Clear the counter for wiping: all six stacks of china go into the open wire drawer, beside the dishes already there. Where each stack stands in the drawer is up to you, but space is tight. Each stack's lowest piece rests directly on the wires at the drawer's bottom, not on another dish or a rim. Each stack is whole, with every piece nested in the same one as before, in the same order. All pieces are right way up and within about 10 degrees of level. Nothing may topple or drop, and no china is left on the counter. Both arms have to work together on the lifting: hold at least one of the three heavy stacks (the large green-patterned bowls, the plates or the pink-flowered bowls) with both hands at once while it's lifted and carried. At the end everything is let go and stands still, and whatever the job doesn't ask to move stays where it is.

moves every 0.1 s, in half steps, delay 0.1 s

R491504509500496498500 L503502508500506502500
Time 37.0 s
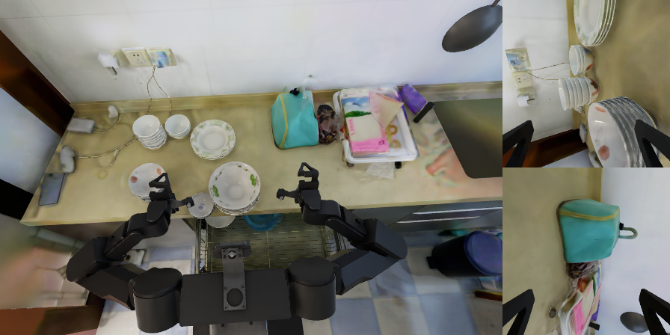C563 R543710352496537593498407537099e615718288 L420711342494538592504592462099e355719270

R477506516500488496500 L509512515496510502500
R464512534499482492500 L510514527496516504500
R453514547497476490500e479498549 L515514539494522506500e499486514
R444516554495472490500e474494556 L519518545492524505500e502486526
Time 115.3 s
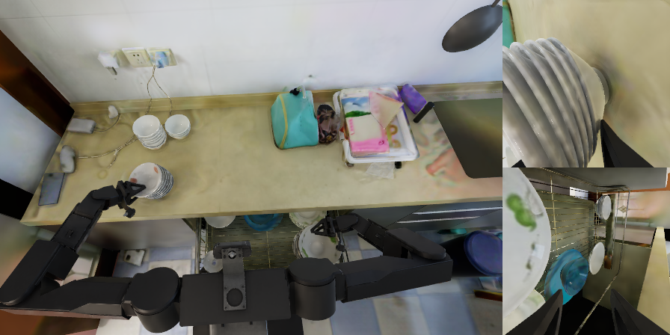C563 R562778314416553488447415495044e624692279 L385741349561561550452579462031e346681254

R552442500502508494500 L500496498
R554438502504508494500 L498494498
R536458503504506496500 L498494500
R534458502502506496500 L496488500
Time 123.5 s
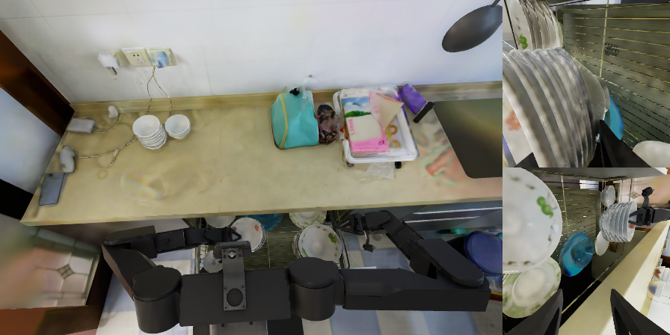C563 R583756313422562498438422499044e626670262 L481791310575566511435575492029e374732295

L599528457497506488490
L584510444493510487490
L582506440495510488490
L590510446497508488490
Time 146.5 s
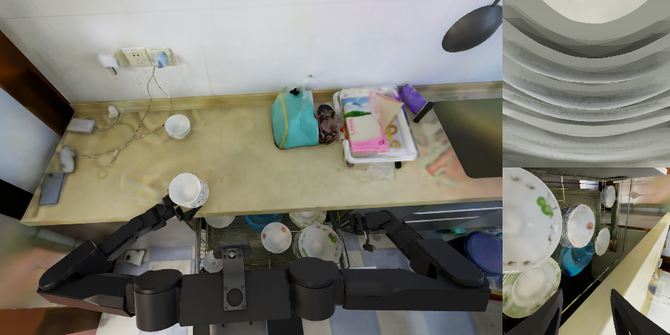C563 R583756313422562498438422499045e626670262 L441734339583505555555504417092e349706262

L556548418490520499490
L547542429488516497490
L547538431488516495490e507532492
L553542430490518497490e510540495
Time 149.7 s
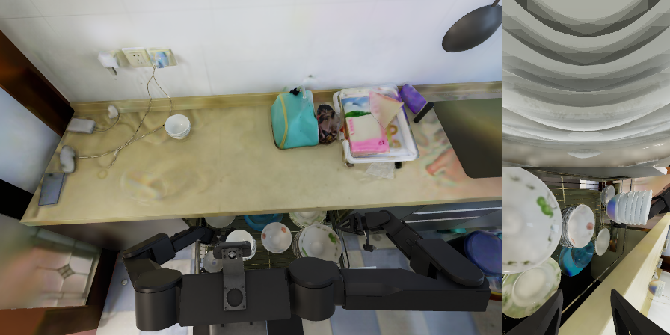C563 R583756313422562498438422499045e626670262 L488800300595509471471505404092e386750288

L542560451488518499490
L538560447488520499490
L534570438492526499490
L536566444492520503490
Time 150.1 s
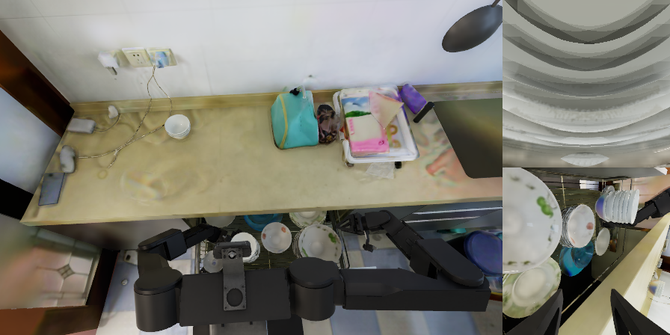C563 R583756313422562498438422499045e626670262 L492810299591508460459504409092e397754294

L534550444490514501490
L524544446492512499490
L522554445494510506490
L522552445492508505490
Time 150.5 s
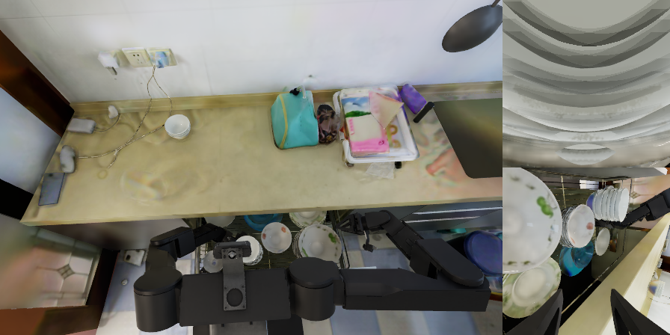C563 R583756313422562498438422499045e626670262 L495818297588510454454504411092e406756298

L522546443494508506490
L524544440495508508490
L522534437494508506490
L523532435494508504490
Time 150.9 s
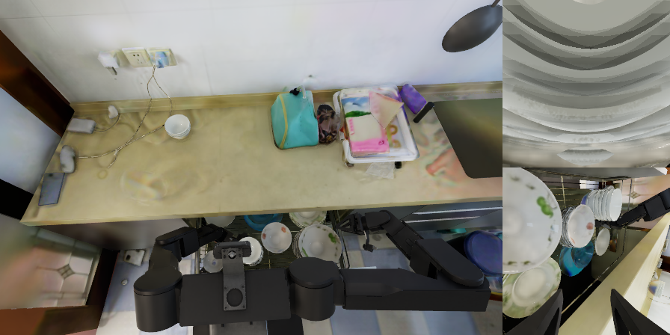C563 R583756313422562498438422499045e626670262 L495825298588515454453503412092e410757299

L523532433494508504490
L523532431494506506490
L521526431492508503490
L521524431490508501490
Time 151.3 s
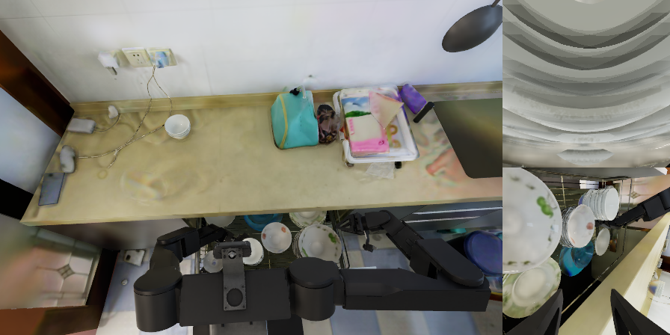C563 R583756313422562498438422499045e626670262 L495828298587519455454504412092e412757299

L523526435492508503490
L523528435494508506490
L523522433492508501490
L521518433492508499490
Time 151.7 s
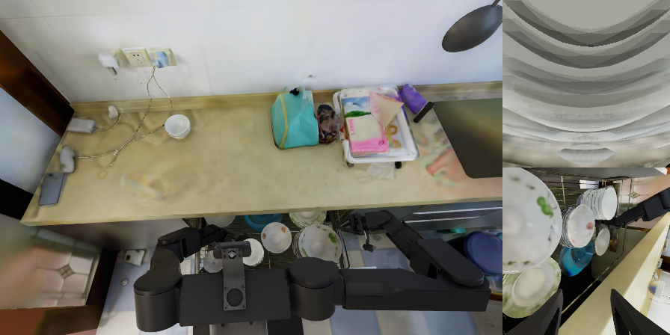C563 R583756313422562498438422499045e626670262 L495830298587522455453503412092e412757299

L521518433492508501490
L519518431490508501490
L519518433490506501490
L519518433490506501490
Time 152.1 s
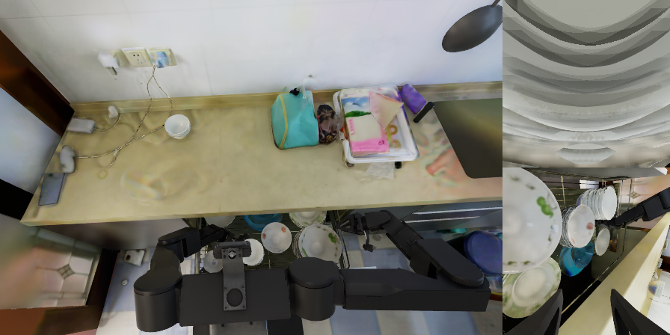C563 R583756313422562498438422499045e626670262 L496830298587522455453504412092e413758299

L516516443492506499490
L507514454494506502490
L496514476
L488512493
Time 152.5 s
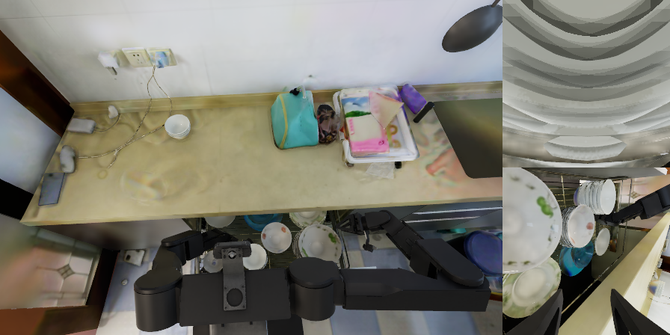C563 R583756313422562498438422499045e626670262 L500830292586518452451502413092e415760297

L488512495
L488510495
L490510497
L492508495
L494506496
L494506496
L496506496
L496504496
L496504496
L496504498
L496504498
L496504498
L496504498
L496504498
L496504498
L496504498
L498500498500500502514
L500496500500500502509
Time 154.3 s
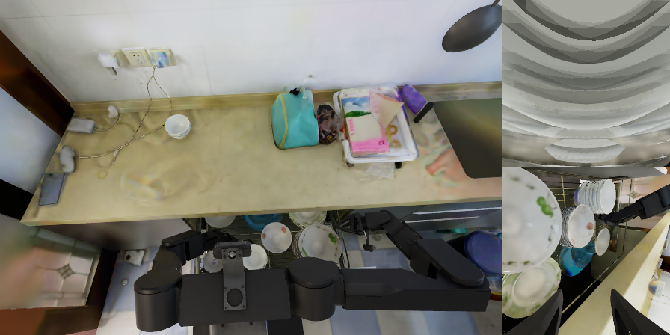C563 R583756313422562498438422499045e626670262 L500830291586518452451501413092e415760297

L500496500502500500508
L500494506
L499494512
L495492516502498500500
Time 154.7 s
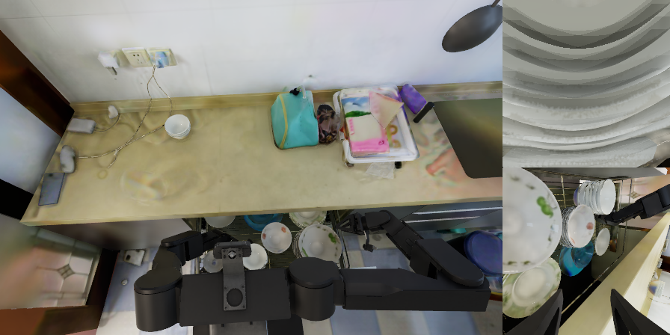C563 R583756313422562498438422499045e626670262 L499831290585520452450501413099e415760297

L488492521504498504500
L480490527506498506500
L473486536506498504500
L473484542506496504500
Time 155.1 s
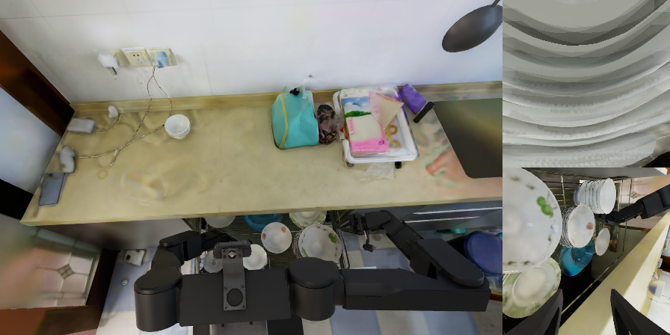C563 R583756313422562498438422499045e626670262 L498831290584524451449500414100e413759297

L477484544508496505500
L485482545508494501500
L489480545508494501500
L493478546508496501500
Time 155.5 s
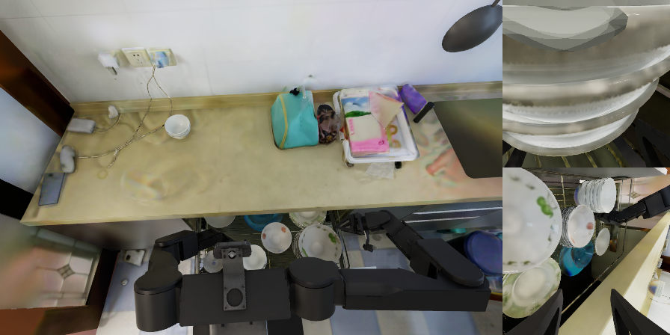C563 R583756313422562498438422499045e626670262 L493832289582528450449497414100e409758297

L490476551508496499500
L492476554508494499500
L496476550508494499500
L503476544508494495500
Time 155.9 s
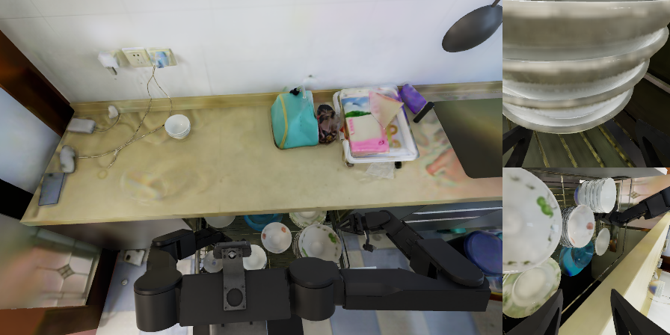C563 R583756313422562498438422499045e626670262 L490832291581532450449496414100e407757297

L507476545508496495500
L507478545506496494500
L507476545506496494500
L507478543506494494500
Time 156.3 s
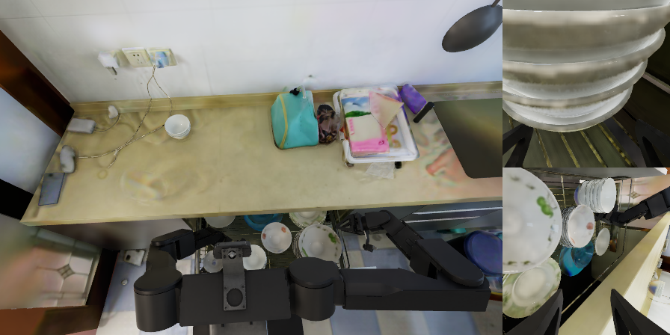C563 R583756313422562498438422499045e626670262 L490831292581532451449497414100e406756297

L506484532506496496500
L503492514
L502496506
L502496506
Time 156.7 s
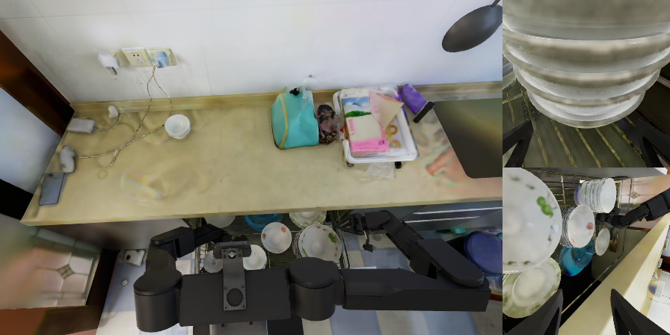C563 R583756313422562498438422499045e626670262 L490829296582532453450500413100e406755299

L502496504
L500498504
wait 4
L496488502500498498500
L492476501502496496500
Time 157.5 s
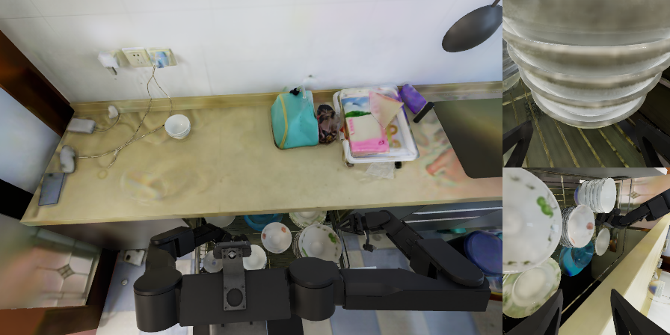C563 R583756313422562498438422499045e626670262 L490828296583532453451500413100e405755298

L490464501506494496500
L492460497506494494500
L495456490505496492500
L493458489504496494500
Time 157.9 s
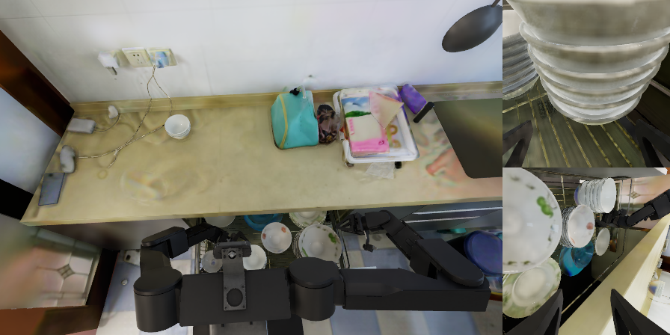C563 R583756313422562498438422499045e626670262 L488822299585533459455505411100e398752296

L493456487504496494500
L491456483504496494500
L493456479505496492500
L491454481505496492500
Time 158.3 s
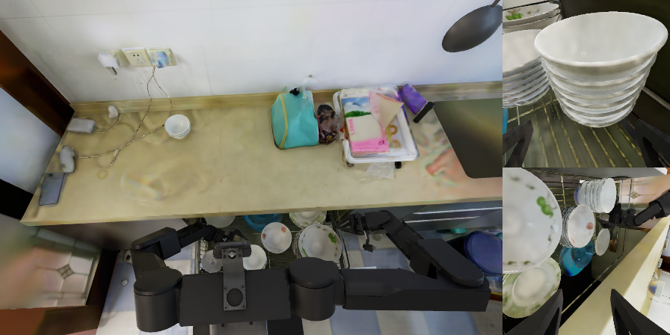C563 R583756313422562498438422499045e626670262 L485814300587533464459511410100e390749293

L489452483504496494500
L489450483506496494500
L487446483508494495500
L487442481508494495500
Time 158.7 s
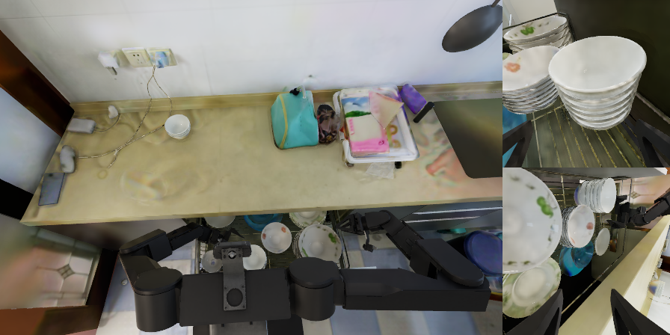C563 R583756313422562498438422499045e626670262 L482804300590533470463517409100e381745289

L481432481512496495500
L479426482515496493500
L471412484519496493494
L467408484520496497494
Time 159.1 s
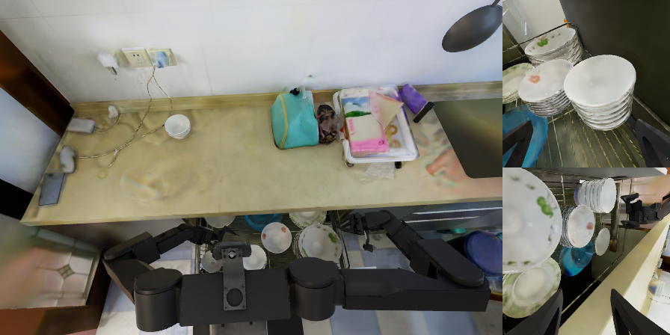C563 R583756313422562498438422499045e626670262 L477793301592533477468526409100e373740284

L459396489526496500491
L454390497530498500495
L449394512532500504491
L450400531534500506494
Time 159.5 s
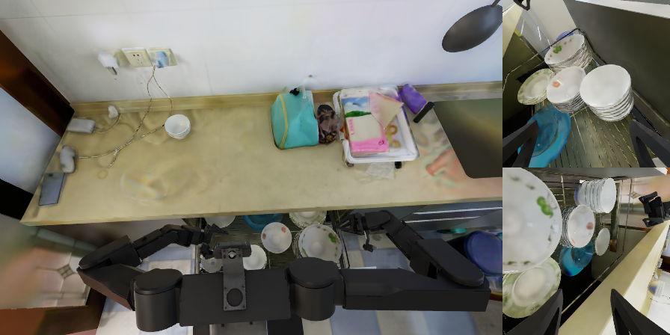C563 R583756313422562498438422499045e626670262 L467773301592538488471543414088e360725276

L450408551533500508492
L450420557529500512495
L460440561523498512491
L468452560519496509494
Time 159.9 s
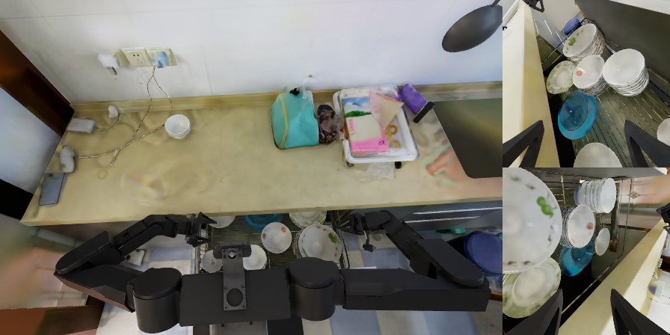C563 R583756313422562498438422499045e626670262 L456757311589546498468558425077e353711273

L472464554516496507500
L477476540510496505500
L475482548508496507495
L470480556507496509495
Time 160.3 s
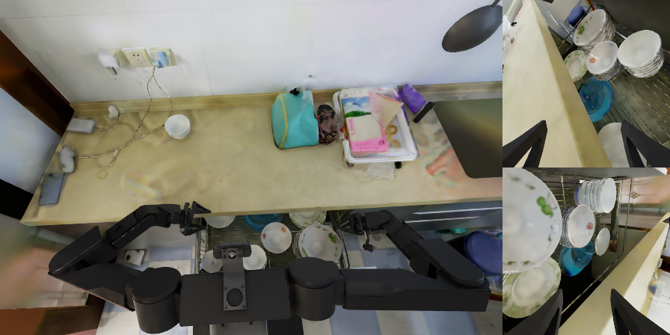C563 R583756313422562498438422499045e626670262 L452749319586550504466563430072e352705274

L469470572513492509500
L471472574513492509494
L471480570509494511494
L475478572509494509500
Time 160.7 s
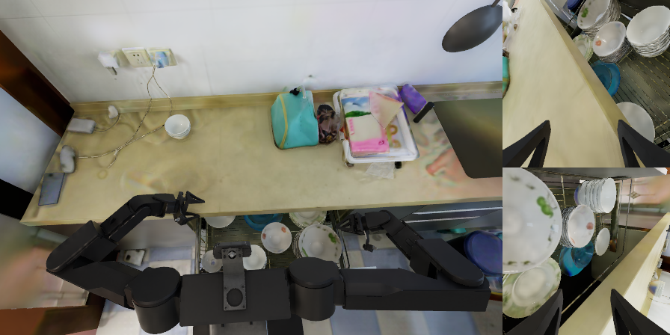C563 R583756313422562498438422499045e626670262 L445744331582556510464565433063e352702276

L477478575510494507495
L475480574507492509495
L475480576507492509500
L486484557508496507500
